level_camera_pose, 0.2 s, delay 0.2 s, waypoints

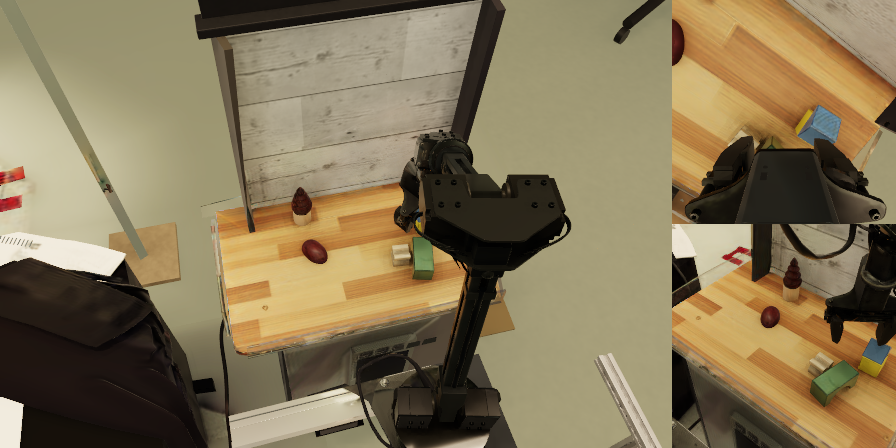R 121 670 479, -6 99 9, 67 -3 74, 49. Camera 744, 0 83 56, 100 0 0
R530667370494599509567497574049

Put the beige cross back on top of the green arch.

R528668367495600507553496585049
